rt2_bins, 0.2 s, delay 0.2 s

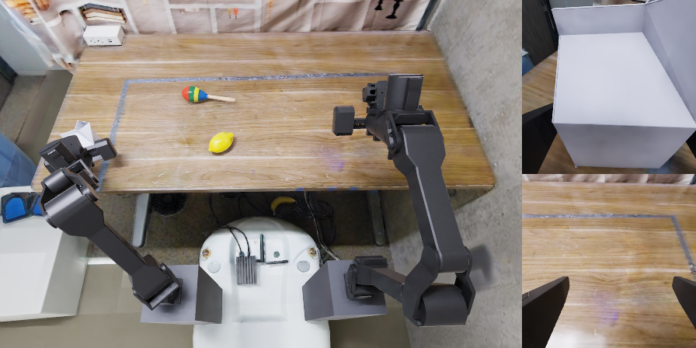R 355 -256 285, 77 -2 -63, -1 -100 2, 86. L 435 555 52, 83 33 -45, 38 -93 1, 86. Camera -94 10 848, 46 -1 -89, -3 -100 0

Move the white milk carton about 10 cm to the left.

0 128 128 128 128 128 128 0 123 126 130 128 128 128 1
